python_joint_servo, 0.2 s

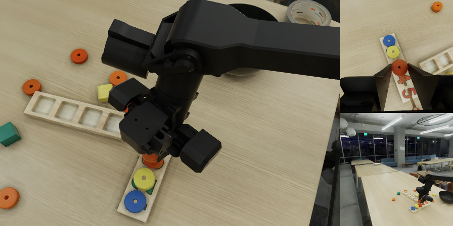R joints -12 136 126 -70 -23 -65, 503 -41 62, 25 35 -90, 82 -58 0, 33. Camera 456 129 549, 4 -44 -89, -100 -9 -1
arm.servo_j([-0.214, 2.365, 2.192, -1.219, -0.404, -1.132])
arm.gripper.move(0.033)

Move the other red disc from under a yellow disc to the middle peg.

arm.servo_j([-0.214, 2.359, 2.173, -1.201, -0.404, -1.129])
arm.gripper.move(0.027)
